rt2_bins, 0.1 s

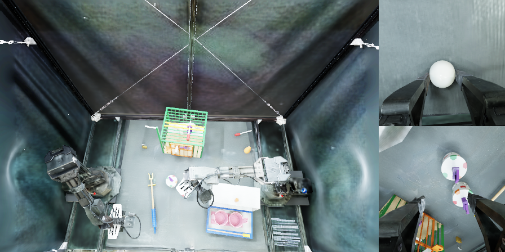R -17 -14 182, 0 -1 -100, -63 78 0, 57. L -181 322 17, 0 -27 -96, -100 1 -1, 37. Camera -216 10 1234, 44 -1 -90, 1 -100 2

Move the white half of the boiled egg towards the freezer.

0 134 120 127 128 128 125 12 128 128 128 128 128 128 120
